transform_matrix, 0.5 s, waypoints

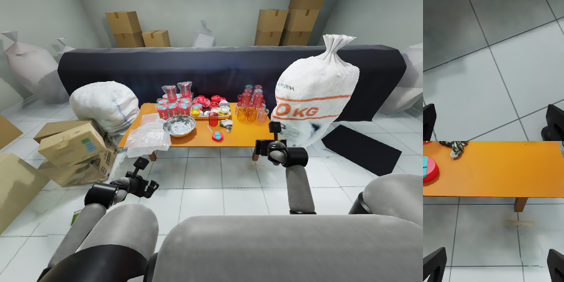R 535 -193 230, 80 -1 -60, -1 -100 0, 84. L 389 349 142, 55 -22 -81, -37 -93 0, 90. Base. Camera 63 60 721, 72 1 -70, 0 -100 -1
right matrix: 0.600 -0.013 0.800 0.535 -0.011 -1.000 -0.009 -0.193 0.800 -0.003 -0.600 0.230; gripper: 0.084
left matrix: 0.748 -0.374 0.547 0.389 -0.303 -0.927 -0.220 0.349 0.590 -0.001 -0.807 0.142; gripper: 0.090
base: 0.000 0.000 0.000

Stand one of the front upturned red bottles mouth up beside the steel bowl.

right matrix: 0.599 -0.014 0.800 0.535 -0.012 -1.000 -0.009 -0.193 0.800 -0.004 -0.599 0.230
left matrix: 0.749 -0.373 0.547 0.389 -0.302 -0.928 -0.219 0.349 0.589 -0.002 -0.808 0.142; gripper: 0.089
base: 0.024 -0.002 0.000
